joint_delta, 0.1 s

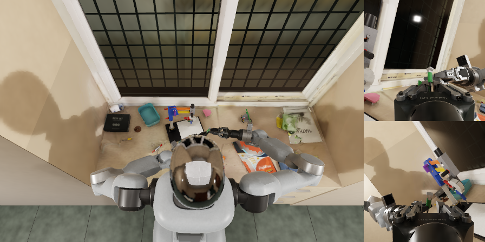R joints -24 31 -51 79 88 4 -64, 431 -120 198, 16 99 1, 81 -13 -58, 30. L joints 50 -48 37 -105 -49 -17 -4, 423 -105 189, 58 -81 1, -79 -56 25, 10. Camera -151 26 1309, 50 2 -86, 0 -100 -2

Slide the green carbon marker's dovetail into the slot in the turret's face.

R500500500500500500500496 L500500500500500500500490
